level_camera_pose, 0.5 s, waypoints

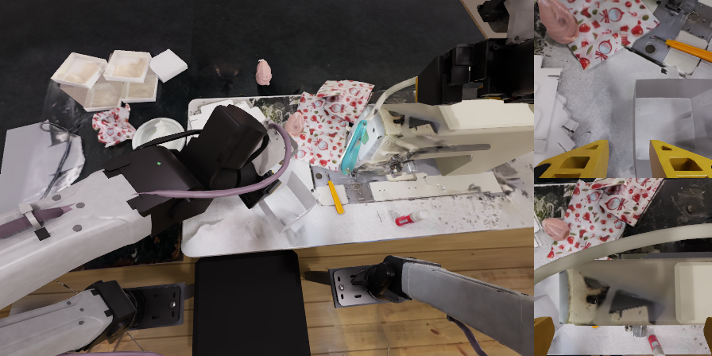R 297 248 250, -4 88 47, 100 1 8, 94. L 20 413 182, 52 76 39, 60 0 -80, 25. Camera 568, 4 92 38, 100 -4 0
R574562313496588547600501508094 L505603296552576539560500420025

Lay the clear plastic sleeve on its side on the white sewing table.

L510618298552576539560500420024
